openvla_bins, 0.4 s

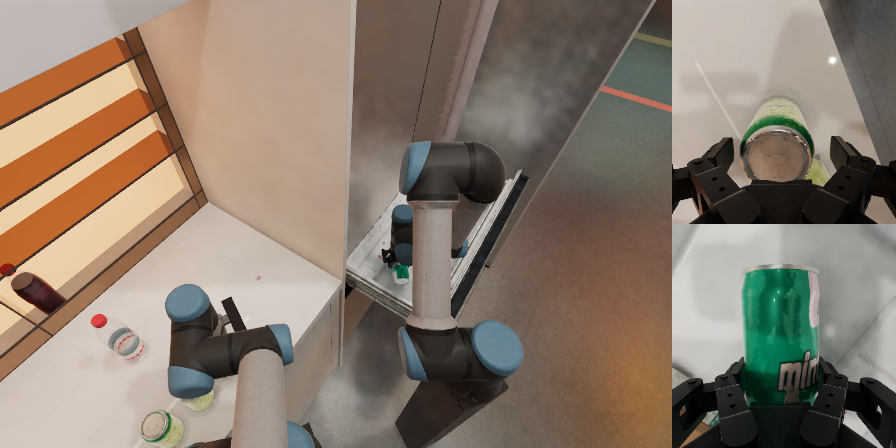R 240 153 1454, 8 65 76, -100 7 4, 55. L -283 322 949, 0 61 79, 51 68 -52, 85. Camera 1313, 0 -61 -79

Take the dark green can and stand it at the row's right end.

118 119 71 116 127 163 46 157 101 107 128 128 128 254
